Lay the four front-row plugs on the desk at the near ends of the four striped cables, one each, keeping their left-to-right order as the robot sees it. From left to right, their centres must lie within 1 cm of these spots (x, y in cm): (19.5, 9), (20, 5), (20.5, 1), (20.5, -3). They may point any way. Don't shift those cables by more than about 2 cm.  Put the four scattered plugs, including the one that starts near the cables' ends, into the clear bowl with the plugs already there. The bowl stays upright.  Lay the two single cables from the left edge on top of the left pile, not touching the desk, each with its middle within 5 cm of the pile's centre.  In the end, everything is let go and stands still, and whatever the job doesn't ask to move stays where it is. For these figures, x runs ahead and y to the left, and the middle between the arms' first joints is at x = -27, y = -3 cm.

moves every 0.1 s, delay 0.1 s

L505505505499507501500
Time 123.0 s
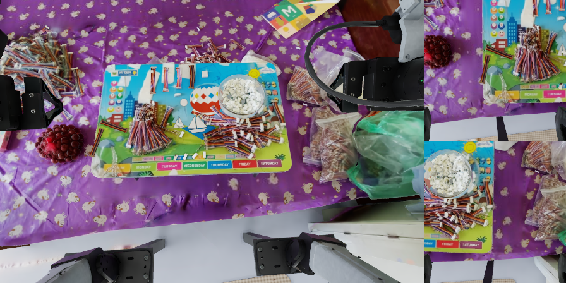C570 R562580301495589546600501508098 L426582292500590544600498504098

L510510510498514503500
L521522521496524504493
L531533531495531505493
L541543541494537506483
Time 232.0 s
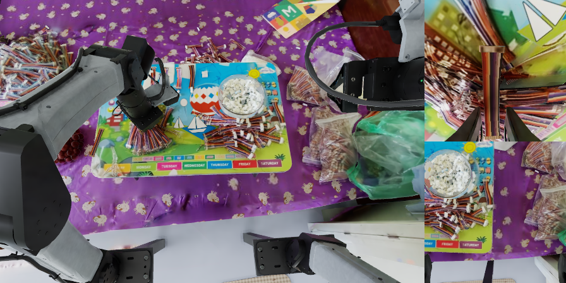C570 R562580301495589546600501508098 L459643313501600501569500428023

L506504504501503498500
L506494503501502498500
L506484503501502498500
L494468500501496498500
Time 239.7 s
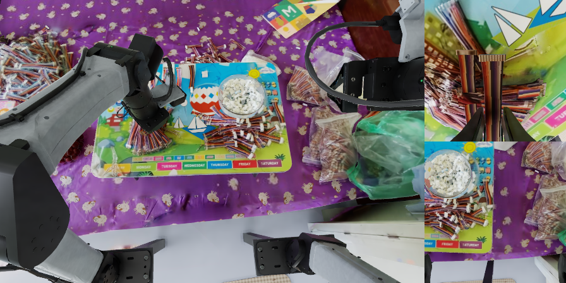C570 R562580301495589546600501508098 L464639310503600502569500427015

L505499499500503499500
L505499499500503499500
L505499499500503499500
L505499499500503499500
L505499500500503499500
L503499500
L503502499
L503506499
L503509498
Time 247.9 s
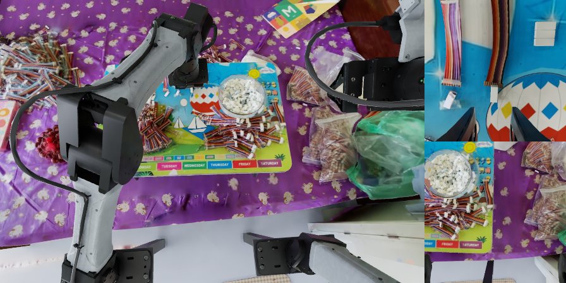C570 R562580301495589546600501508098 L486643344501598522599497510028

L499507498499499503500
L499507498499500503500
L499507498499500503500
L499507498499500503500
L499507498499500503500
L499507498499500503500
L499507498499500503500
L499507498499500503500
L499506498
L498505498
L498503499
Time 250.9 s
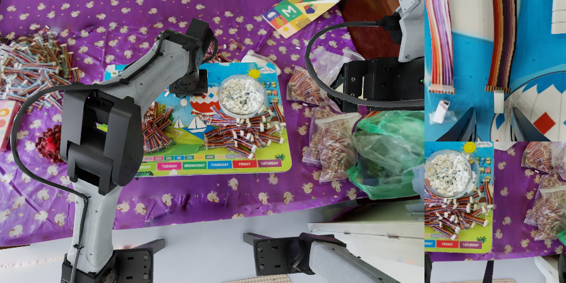C570 R562580301495589546600501508098 L486651342499598522600500505028

L501512497
L501512497
L501512497
L501512497
L501512497
L501512497
L501512497
L501512497
L501512497
L501512496
L501512497
L501512497
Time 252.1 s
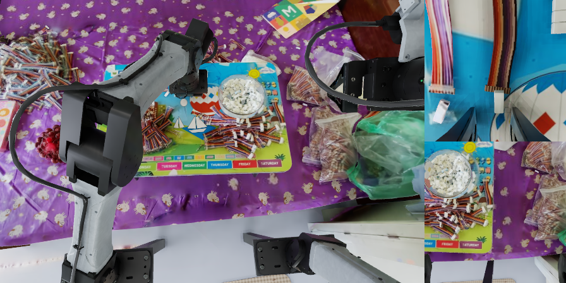C570 R562580301495589546600501508098 L486651342499597522600500505028

L502511498498502500495
L502511500498502500495
L501511500498501500494
L500511500498501500494
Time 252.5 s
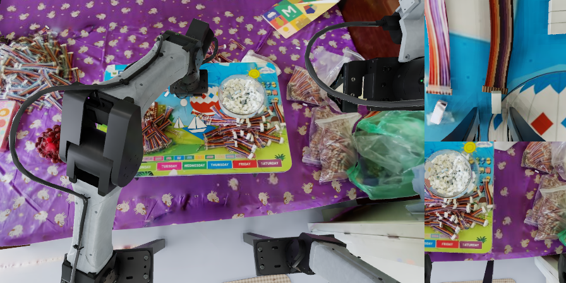C570 R562580301495589546600501508098 L486651343499597523600500504023

L500511499498501500494
L500511499498501500494
L500511498497501500494
L500511498497501500494
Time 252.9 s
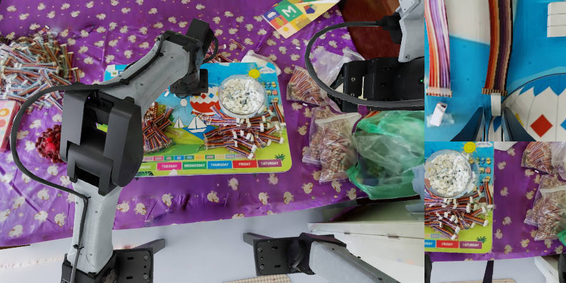C570 R562580301495589546600501508098 L486651343499597523600500504014

L500511498497501500495
L500511497497501500495
L501511497497502500495
L501511497497502500495
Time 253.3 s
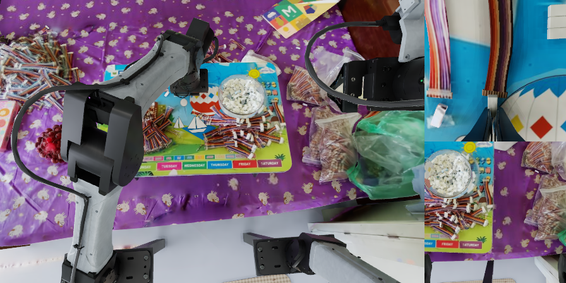C570 R562580301495589546600501508098 L486651343499597523600500505006

L501511497497502499495
L501511497497501499496
L501511497497501499496
L501507496497502500507
L501503495497502500500
L501501495497502500500
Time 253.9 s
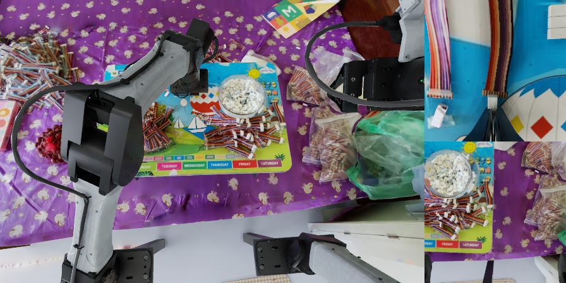C570 R562580301495589546600501508098 L486651343499597523600500504005

L501499494497501499500
L501499495
L501499496
L501499496
L501499496
L501499496
L501499496
L501499496
L501499496
L501499497
L501499498
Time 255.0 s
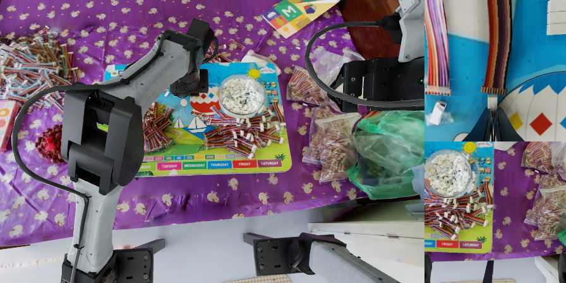C570 R562580301495589546600501508098 L486651343499598522600500504005

hold
hold
L500499499500501500514
L500498498500501500509
L500498499
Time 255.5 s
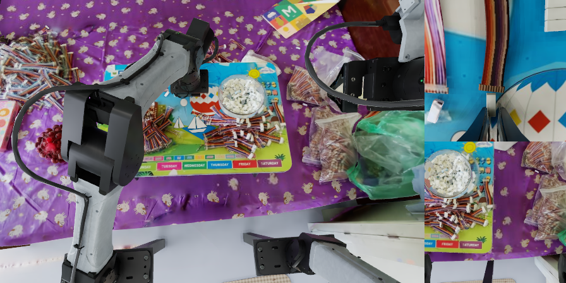C570 R562580301495589546600501508098 L487651342500598521600499503013

L499497499
L498489500
L498481500
L497462498502501501508
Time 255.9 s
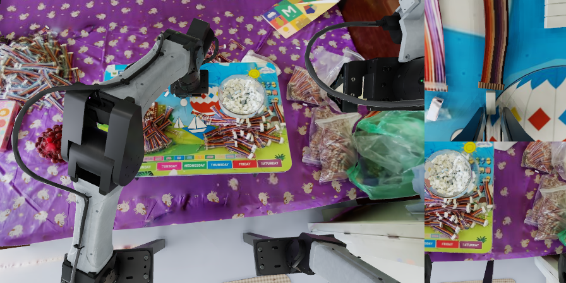C570 R562580301495589546600501508098 L487651341500598519600499503015

L496445499504502500508
L482437486505503500512
L469430473506504500508
L454436460507504499513
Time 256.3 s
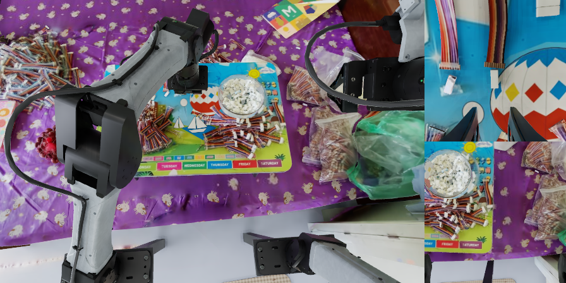C570 R562580301495589546600501508098 L485642338500598518600500500027

L446449456507504499509
L449467460506504500506
L458477469507505500500
L473483481507505499500
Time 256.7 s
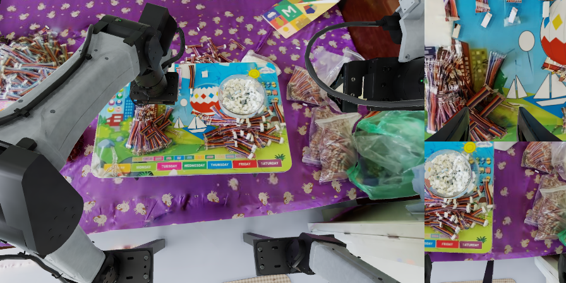C570 R562580301495589546600501508098 L468628321499598517600501498039

L480485488507504499500
L490486498508502499500
L495488503507501499500
L498489506507501499500
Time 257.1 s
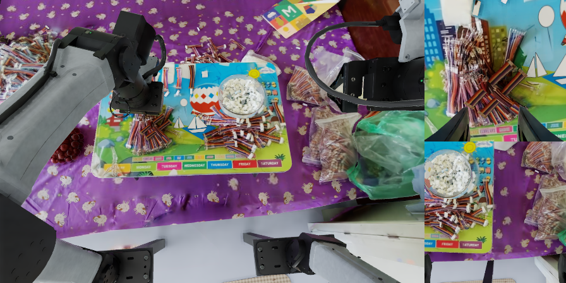C570 R562580301495589546600501508098 L462627315500598518600501495039

L498489506507500499500
L498489506507500499500
L498490505506500499500
L497490505506499499500
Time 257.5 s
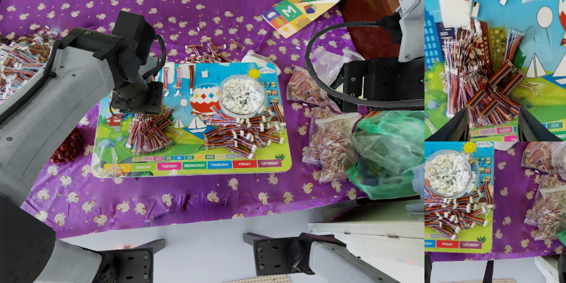C570 R562580301495589546600501508098 L462626315500598519600501494039

L497490505506499499500
L497490505506499499500
L497490505506499499500
L497490505506499499500
L497490505506499499500
L497490504505499499500
L499492503504500500500
L499496502
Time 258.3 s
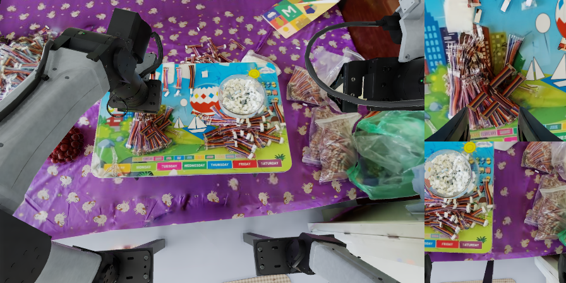C570 R562580301495589546600501508098 L462624316501597522600500494039

hold
hold
hold
hold
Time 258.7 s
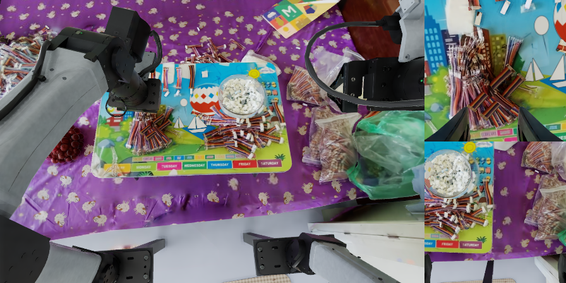C570 R562580301495589546600501508098 L462624316501597523600500494039

hold
hold
hold
hold
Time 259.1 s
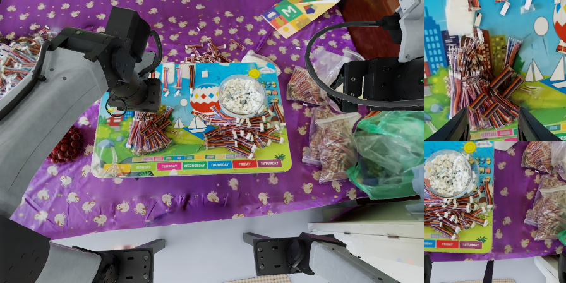C570 R562580301495589546600501508098 L462624317502597523600500494039

hold
hold
hold
hold
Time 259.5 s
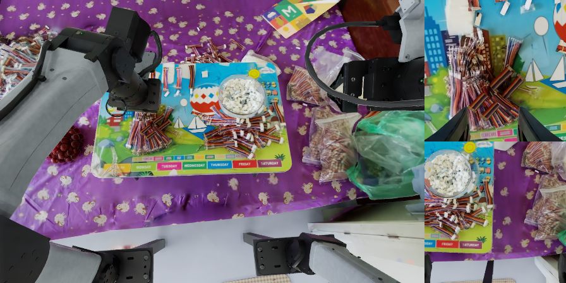C570 R562580301495589546600501508098 L462624317502597523600500494039

done
